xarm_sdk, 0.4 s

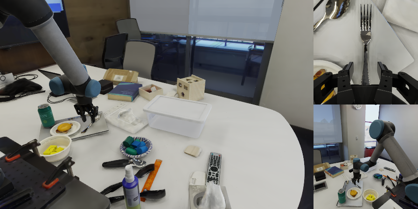R 556 193 64, 0 0 -100, 22 -98 0, 45. Camera -69 -619 641, 76 46 -46, 51 -86 -2
arm.set_servo_cartesian([555.9, 193.2, 63.9, -179.9, 0.1, 12.7])
arm.set_gripper_position(455)

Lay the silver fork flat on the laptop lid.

arm.set_servo_cartesian([543.6, 179.5, 162.8, -179.9, 0.1, 12.7])
arm.set_gripper_position(847)
